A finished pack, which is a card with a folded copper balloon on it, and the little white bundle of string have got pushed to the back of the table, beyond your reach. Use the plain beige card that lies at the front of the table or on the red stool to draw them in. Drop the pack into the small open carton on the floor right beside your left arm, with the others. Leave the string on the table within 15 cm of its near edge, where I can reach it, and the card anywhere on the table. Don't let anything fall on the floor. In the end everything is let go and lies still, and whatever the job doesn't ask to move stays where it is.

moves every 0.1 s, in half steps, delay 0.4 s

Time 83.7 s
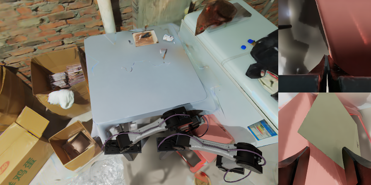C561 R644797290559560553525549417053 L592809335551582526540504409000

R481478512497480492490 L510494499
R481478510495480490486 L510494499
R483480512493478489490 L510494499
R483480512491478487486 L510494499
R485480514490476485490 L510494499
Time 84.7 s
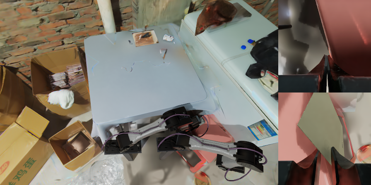C561 R644796286559564548542527413016 L592809335551582526540504409000

R495480511486476481491 L510494499
R495482513488478483493 L510494497
R495480513490480485495 L510494497
R495480513495484488500 L510494499
R495480513499486490500 L510494499
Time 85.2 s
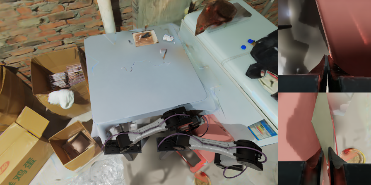C561 R643795286561565546554509416008 L592809335551582526540504409000

R495482515503490494500 L510494497
R497482514506492495500 L510494499
R497484514508494497499 L510494499
R497484514510494497499 L510494499
R497484514510496499499 L510494499
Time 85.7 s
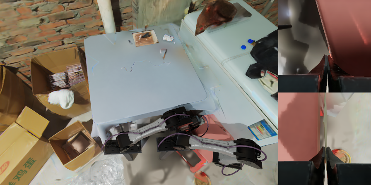C561 R643794285562565544563493422002 L592809335551582526540504409000

R497484514510496499499 L510494499
R497484514510496499499 L510494499
R497484514510496499499 L510494499
R497484514510496499499 L510494497
R497484514510496499499 L510494499
R497484514510496499499 L510494499
R497484514510496499499 L510494499
R497484514510496499499 L510494497
R496480504510496499499 L506488503500504496514
R496476496510494499499 L505482510500504496507
R494462479508494499499 L506458516500504496509
R492448461510496499499 L508436517498506496500
R493424446510496499499 L513396527500504496512
R496406438510496497499 L519358532500504496509
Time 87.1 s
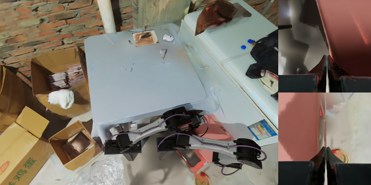C561 R643794285562565544564492423002 L591809335551582527541504409004

R500380438510498495499 L533310543501502494513
R502362439509498493499 L540282554505500493509
R499350450514502495499 L530266561507496493512
R497346454516504496499 L500276574508488503507
R487344471524508502499 L467292586509482513511
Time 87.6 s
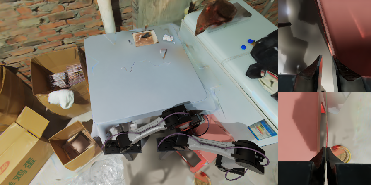C561 R639785280558566548565498424002 L591802335550583523539502408017

R478344486531512509499 L447296592510478517507
R474340505542516518499 L425290596510474519510
R470336521553520529499 L410282606512470517507
R464332544567524541499 L389282614512466517510
R467330550567526547499 L373286613510464519506
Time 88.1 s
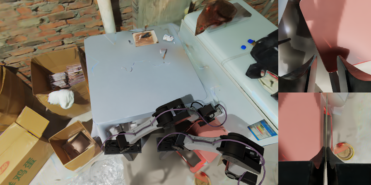C561 R635760275557564552562508422002 L605762334560578517532495406035

R487320546559526546499 L349298614510462519509
R493316553553524547499 L330308612508460521506
R493320571549516551499 L304324610506454523509
R488326582546512556499 L292330610506452521506
R483340594540504554499 L272348606506448521509
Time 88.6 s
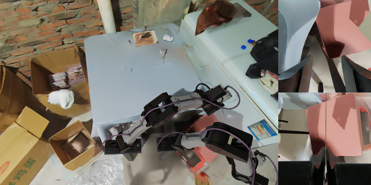C561 R625736284546558568544552427002 L601723343560578521539495408049

R478352603533498551499 L259362601504444522506
R474376601522488538499 L244380594504442524508
R476396597515482527499 L239392587504438522505
R482420576509482511499 L228412572502436522507
R490436559506484499499 L225422562502434522505
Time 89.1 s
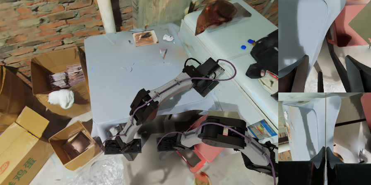C561 R619710305523549584509585448002 L579691358553579530555495417062

R503450534503490488499 L221434547500430522507
R516456518502494478499 L222444534500430522505
R523462510501496474499 L220458514498428520506
R525464508503498470499 L222468498498426520500
R525466508503496470499 L230486473496428521506
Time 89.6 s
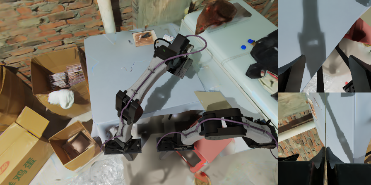C561 R608699327494542590490590457002 L542675374539582542578495438073

R525468508503496470499 L244500456492430521500
R530468501503500468499 L269510443490434519505
R534468495503502468499 L293512437490440519500
R537470490503504468499 L334512432492452519500
R537470488503504468499 L369506435494460519500
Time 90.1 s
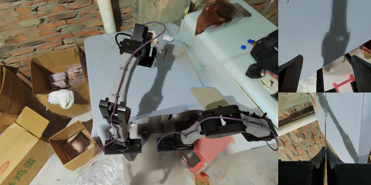C561 R604698332486541590490590457002 L500669381519583553596495474081

R539470488503504468499 L389502437494466519500
R537470488503504468499 L393500441496468519500
R533472491501504470499 L389502441496466519500
R525480491502502476499 L387504439496464519500
R521492492500502482499 L406498447498472518500
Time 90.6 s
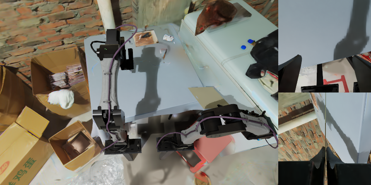C561 R604698333484541590491590458002 L474672376505586551600494500085

R516502494501502488499 L423494454498478518500
R510506497499500494499 L436490460500482518500
R506506499 L440490460500482518500
R502504500 L440490460500482518500
L438490460500482518500
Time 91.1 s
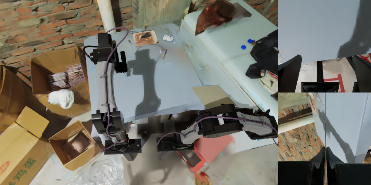C561 R607694332490541590500591458002 L466674372500587549599494510085

L444488465500484518500
L457494476498490516500
L470504483493494515500
L479510488493494511500
L485510491493496507500
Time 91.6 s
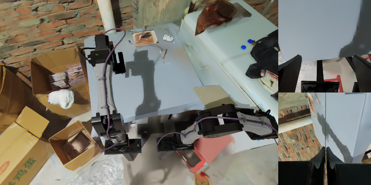C561 R608694332491542590502591458002 L463673370497586551599495514085

L491506493494498505500
L495502494
hold
hold
hold
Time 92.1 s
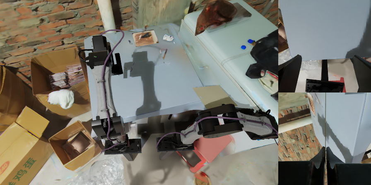C561 R608694332491542590502591458002 L459673368490586550599501517085

L502500504
L502498504
L502498504
L502498504
L502498504
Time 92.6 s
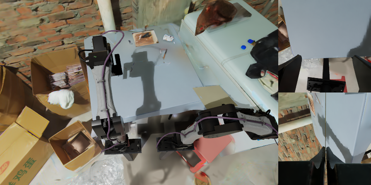C561 R608694332491542590502591458002 L458673367489587549598503517085

L502498504
R495502507500500500499 L502498504
R487500515502502500499 L502498504
R481500526 L502500504
R469500533504504500499
R453494553506504499499
R446492566510504497499
R438490583512506497499
R437490595514510497499
R436488605516512496499
R443488610516516494499
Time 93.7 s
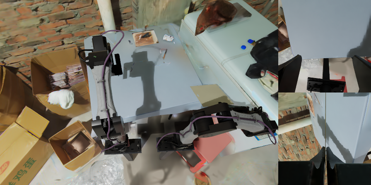C561 R605696336492542590502591458002 L458673367489586549598503517085

R455488613515520492499
R461488615515524490499
R466484616519528488499
R466480618521530488499
R462478624525532487499
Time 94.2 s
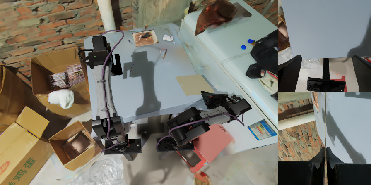C561 R584698356488538592503593462002 L458673367489587549598503517085

R461476633527534487499
R462484637525534489499
R463482634527536489499
R472470636531536489499
R474446641539536488499
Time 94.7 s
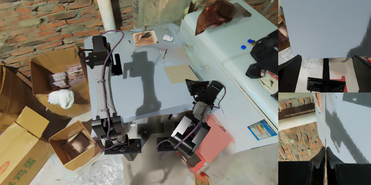C561 R566701378489536593505593464002 L458673367489587549598503517085

R477432647545534489499
R474432643545532491499
R472438640542530494499
R470442636540530496499
R470446636540528498499
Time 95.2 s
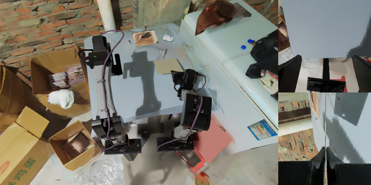C561 R549710402495538593508592463002 L458673367489587549598503517085

R469452634538526498499
R473458631536526498499
R475462629534524501499
R480464623534522501499
R484468616532522501499
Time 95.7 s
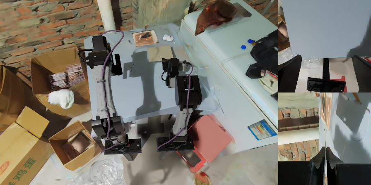C561 R538712429503528596512595472002 L458673367489587549598503517085

R494472597528520501499
R496474583524520502499
R502478562520516500499
R503484550516516500499
R505490532512514499499
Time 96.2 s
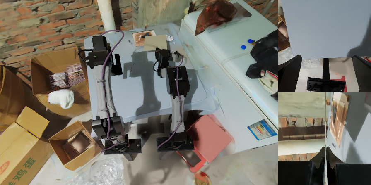C561 R530715456510516598513598483002 L458673367489587549598503517085

R504492522508512499499
R503492514508512499499
R503488514508510499499
R503488514510510499499
R501490514510510499499
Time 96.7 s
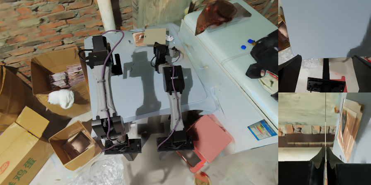C561 R529714468514509599512599489002 L458673367489587549598503517085

R503490510508510499499
R503490506508510499499
R502486504508510499499
R502484502508510499499
R502486502508510499499
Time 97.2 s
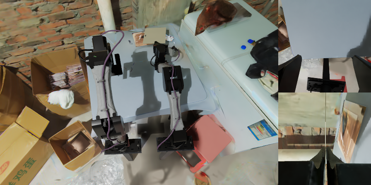C561 R529715470514508599512599490002 L458673367489587549598503517085

R502486502508510499499
R502486502508508499499
R504484502508506499499
R506484501508504499499
R504482502508502501499
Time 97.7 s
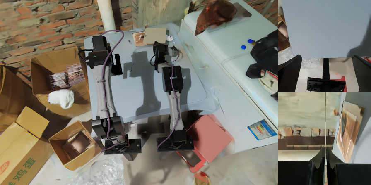C561 R529715471515508598512599490002 L458673367489587549598502517085

R502484502506500501499
R500490500
R500496500
hold
hold
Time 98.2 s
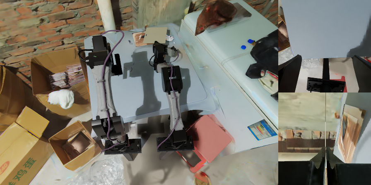C561 R529714471519506598513599491002 L458673367489587549598502517085

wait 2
R500510500496498500499
R500520502492498501499
R501542506482498502499
R501566508472498503499
R499588508464498504499
R499602506458498506499
R498594502462498506499
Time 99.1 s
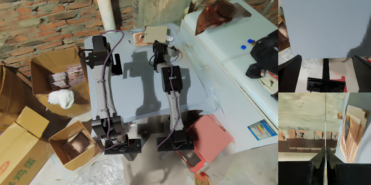C561 R529713471519505598513599493002 L458673367489586549598502517085

R500578498466498505499
R497556494474498505499
R497538494482498506499
R497534494484498506499
R497534492486498503499
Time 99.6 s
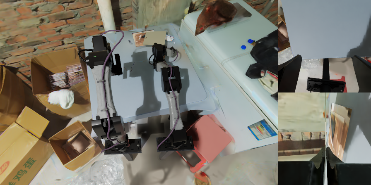C561 R529723473519518597513597480002 L458673367489586549598502517085

R497534492486498503499
R497534492486498503499
R497532492486498503499
R497532492488496501499
R497530494488496499499
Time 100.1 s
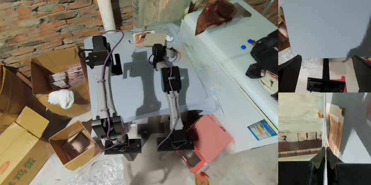C561 R529724473519521596511597477002 L458673367489586549598502517085

R497530494488496497499
R497528492490496497499
R497526492490498497499
R497524494492498497499
R497524494492498497499
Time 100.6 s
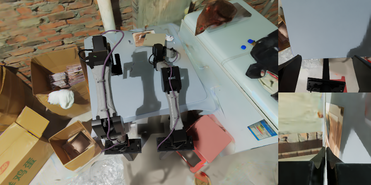C561 R529725473519522596508597476002 L458673367489586549598502517085

R499522494492498497499
R499520494494498497499
R499520494494500497499
R499518494494500497499
R502518496494500497499
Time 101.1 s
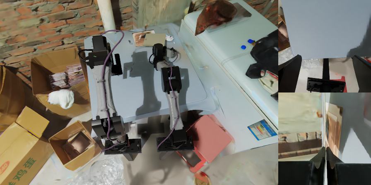C561 R529725473519523595508596475002 L458673367489586549598502517085

R504516496
R502516496
R502514496
R502514496
R502512496
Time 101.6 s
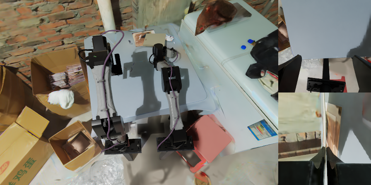C561 R529726473518524595508596474002 L458673367489586549598502517085

R502512496
R504512498
R502512498
R502510496
R502510498
R502510498
R502510498
R502510498
R502510498
R502508498
R502508498
R502506498
R502506498
R502506498
R502504498
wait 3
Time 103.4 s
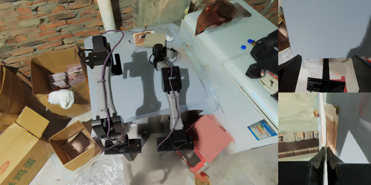C561 R529727473518525595509596473003 L458673367489586549598502517085

hold
R500498496
R501498492
R503496486
R502482484
R504460476508500501495
R505442469510500503493
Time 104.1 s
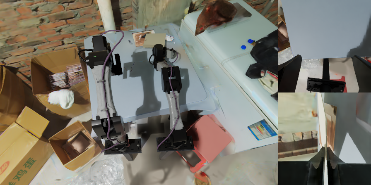C561 R529729472518527595510595471004 L458673367489586549598502517085

R504440461510500503493
R504440459513500505493
R502438458515500505493
R500438458515500505493
R500436456517500506493 L490500501502496496500
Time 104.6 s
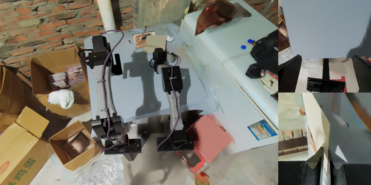C561 R530734464518534592511593464008 L458673367489586549598502517085

R499434454517500506493 L480502502501494494500
R499434450517498506493 L459504508503490486500
R497432446517496506492 L443508514506486479500
R496430442517490506492 L422514522509482469500
R498428440517486506492 L411512529514482462500
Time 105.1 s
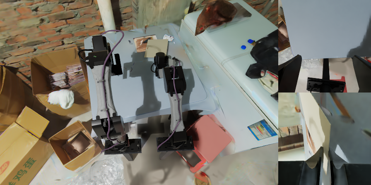C561 R532734451518537591511591460008 L457673367489586549598502518085

R498424438517476508492 L399516536518480456500
R495424434517468508492 L392518545521478454500
R493422432517456508492 L396524547525478451500
R487418433517444508492 L400526548527476449500
R470414445519432506491 L407532550527472447500
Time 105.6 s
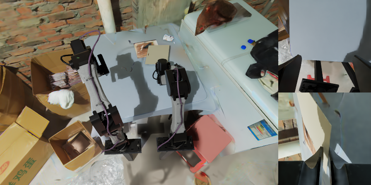C561 R533734434515542590513589457009 L440678368493588547591487538085

R455412454519424506491 L409534552529470447500
R430410469521418508491 L413544551527468445500
R417410472521416508491 L415548551527466445500
R389410479523414508491 L423548550527466447500
R376404487525414508491 L432546547525468451500
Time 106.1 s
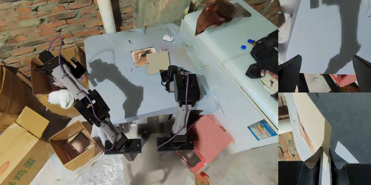C561 R536734416491549587520586454010 L415689373507584554571458556085

R362400492529422507491 L446534542524472459500
R349402495531430507491 L454524539523478466500
R345408494531444507492 L467512533519484472500
R353410497531458509492 L475508529518488476500
R361414498533474509492 L482502522516490482500
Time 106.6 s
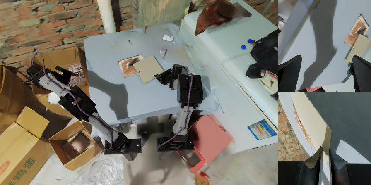C561 R523733406452553570536584460010 L398705379517575564538435566085

R367414497533486511492 L486498518514494484500
R382412502533498511492 L491498513511496487500
R396410507533508513492 L495504511509498485500
R418404526536514514492 L497504508509498487500
R430400539538516516492 L495500509509498489500
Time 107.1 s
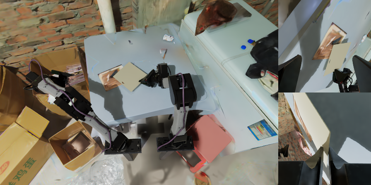C561 R496732394430554546547584473009 L391711384517569571522427565085

R443398550538518518491 L497494506509500491500
R451396553538518518491 L500496504507500491500
R458394557538518518491 L502498504507502491500
R462394556538518520491 L502498504507502491500
R463396556536516520491 L504498504505502491500
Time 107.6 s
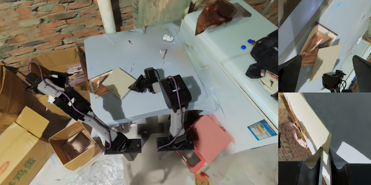C561 R480734383428557540551582474010 L390712385517567572518426564085

R463396556536516520491 L502498504505502493500
R468396558536516520491 L502496502
R470396557536516520491 L500492502
R474396559536514520491 L500492502
R474396559534514521491 L500496500
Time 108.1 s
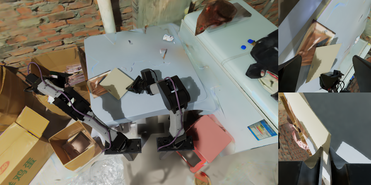C561 R476734382429558541552582475010 L390713385519565573516424563085

R474396559534514523491
R474396559534514523491
R476398559534514521491
R480404556532512521492
R481414554532508521492
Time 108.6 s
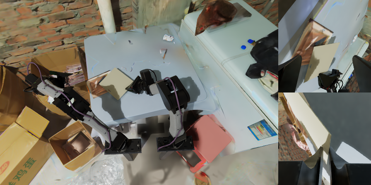C561 R476734382430558542552581475010 L390712386520563575515423561085

R481428548528504519493
R482438542526502517493
R483446534524500514494
R489458525521498510495
R492470517517498508495
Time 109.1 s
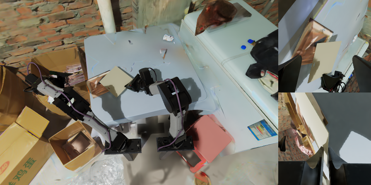C561 R474729384431555548549583475007 L390712386520563575515423561085

R493478511513498507496
R494486505508498503496
R496494500
hold
hold
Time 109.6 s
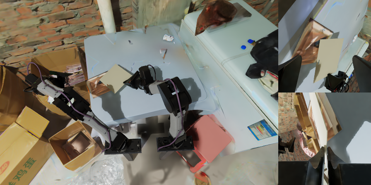C561 R473723388430548553545587481005 L390712386520563575515423561085

hold
R489502495
R477502492
R461502488
R442506484
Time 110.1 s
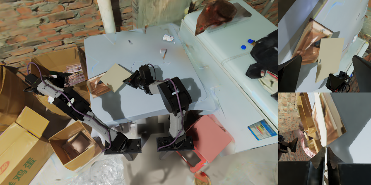C561 R472721389429544554543589485003 L390712386520563575515423561085

R448512483
R460520486494500499498
R483530492492502497499
R493534495490502497499
R495530494492502499499
R497526494492502503499
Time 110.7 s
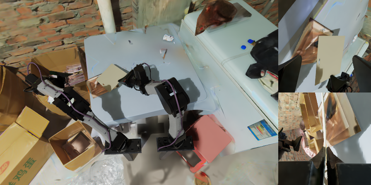C561 R464718388427541555543590489002 L390712386520563575515423561085

R499508492496504517499
R501492490499504528499
R505482485500504538499
R504472483502504542499
R500466484504500542499
